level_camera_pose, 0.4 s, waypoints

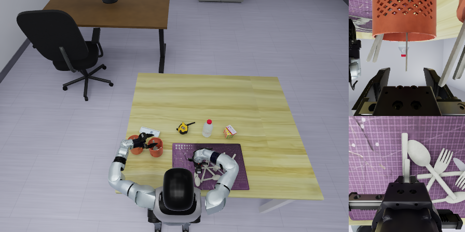R 151 1157 434, 2 100 0, 100 -2 -1, 9. L -105 1024 544, 87 31 38, -40 1 92, 55. Camera 1184, 1 82 57, 100 -1 0
R538789358502600500600498499009 L474756386587531538460501592055

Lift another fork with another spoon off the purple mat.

R537790359501600500600499499000 L474756386587531538460500592056
